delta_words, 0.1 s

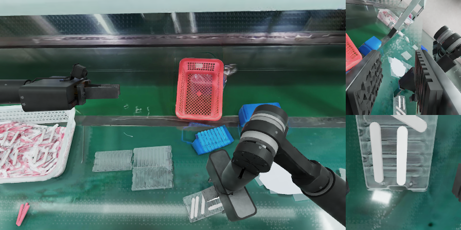R 107 577 104, -2 100 -1, -32 0 95, 80. L -139 320 266, 98 14 10, 17 -61 -77, 24. Camera 619, -3 84 53, 100 4 0

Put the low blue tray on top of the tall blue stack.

R left 9 up 6 away 49 tipnear 1 cw 1 tipleft 3 close 1 L right 0 close 1
